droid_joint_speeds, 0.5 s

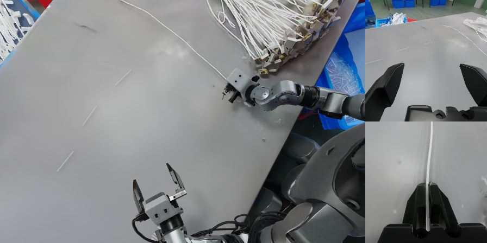R joints -33 -14 25 -2 42 52 -43, 325 -102 13, 70 -9 -71, 6 -98 19, 3. L joints -14 35 49 -23 -15 55 -62, 289 284 198, 89 -36 -28, -36 -93 4, 82. Camera 245 226 773, 14 -15 -98, -73 -68 0

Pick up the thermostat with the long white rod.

[0.02, -0.19, -0.20, -0.08, 0.31, 0.01, 0.48, 1.00, 0.00, 0.00, 0.00, 0.00, 0.00, 0.00, 0.00, 0.00]
